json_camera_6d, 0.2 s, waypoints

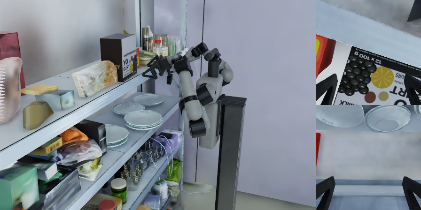R 88 -226 2024, -73 48 48, -36 33 -87, 89. L -56 -178 1602, -86 21 46, -24 62 -75, 89. Camera 779, 0 -94 -34
{"right": {"position": [0.088, -0.226, 2.024], "rotation": [0.579, 0.812, 0.068, -0.358, 0.328, -0.874], "gripper": 0.089}, "left": {"position": [-0.056, -0.178, 1.602], "rotation": [0.442, 0.758, 0.479, -0.245, 0.616, -0.748], "gripper": 0.089}}

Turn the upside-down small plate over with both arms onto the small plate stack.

{"right": {"position": [0.098, -0.200, 2.055], "rotation": [0.579, 0.812, 0.068, -0.358, 0.328, -0.874], "gripper": 0.089}, "left": {"position": [-0.056, -0.178, 1.602], "rotation": [0.442, 0.758, 0.479, -0.245, 0.616, -0.748], "gripper": 0.089}}
